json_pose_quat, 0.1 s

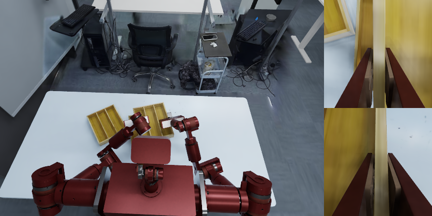R 514 -64 157, 61 19 -77, 29 -96 0, 7. L 455 131 156, 33 10 -94, 29 -96 0, 7. Camera -140 -28 1217, 57 1 -82, 4 -100 2
{"right": {"position": [0.514, -0.064, 0.157], "rotation": [0.052, -0.929, -0.139, -0.339], "gripper": 0.007}, "left": {"position": [0.455, 0.131, 0.156], "rotation": [0.025, -0.973, -0.146, -0.175], "gripper": 0.007}}

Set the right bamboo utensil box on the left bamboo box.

{"right": {"gripper": 0.026}, "left": {"gripper": 0.000}}
